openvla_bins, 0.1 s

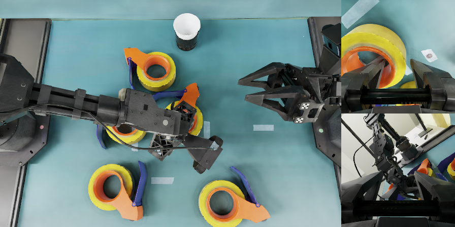R 154 -46 455, -100 -1 2, 2 -61 79, 54. L 6 55 658, 3 17 99, -58 81 -12, 44. Camera 679, -4 -28 -96

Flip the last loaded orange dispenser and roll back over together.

128 128 128 128 128 128 224 128 127 124 128 128 128 179
